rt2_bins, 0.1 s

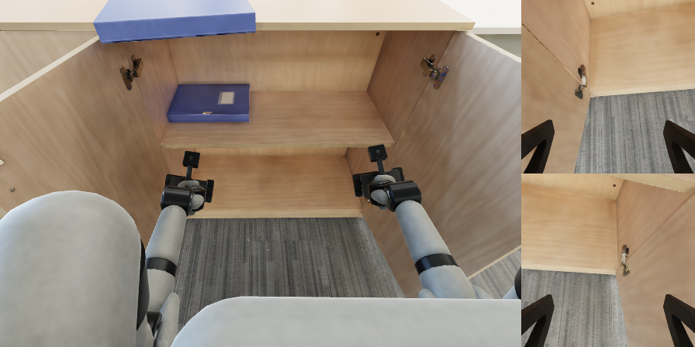R 599 -286 -397, 76 -14 -64, 2 -97 24, 89. L 584 279 -420, 73 11 -67, -1 -98 -18, 89. Base. Camera 67 61 208, 67 0 -74, 1 -100 0

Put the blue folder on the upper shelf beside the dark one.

0 128 128 128 128 128 128 2 128 128 128 128 128 128 3 132 127 128
